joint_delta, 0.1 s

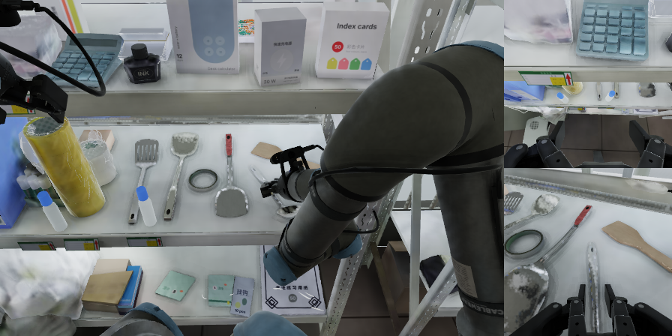R joints -56 -124 -130 33 84 6, 598 -71 518, 70 32 -64, 42 -91 0, 29. L joints -45 -53 -110 -85 73 40, 370 343 903, 49 3 -87, 3 -100 -2, 87. Camera -112 1 1228, 74 -2 -67, -2 -100 0

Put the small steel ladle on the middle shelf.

R513585474443490509501 L500500500500500500501
